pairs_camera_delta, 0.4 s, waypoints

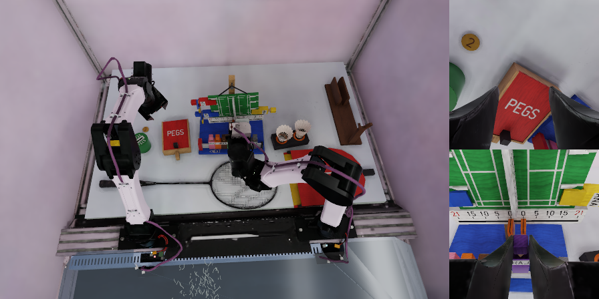R 47 -75 967, -2 -86 51, 100 -5 -4, 16. L -267 -149 1074, -12 7 99, 73 -68 13, 55. Camera 978, -2 -47 -88

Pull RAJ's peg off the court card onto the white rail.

R: position x=+3 y=+10 z=+28 rotation rx=-0.1 ry=-1.5 rz=+2.0 grip=-15 | L: position x=-49 y=+28 z=+18 rotation rx=-16.9 ry=+4.0 rz=-8.0 grip=+1
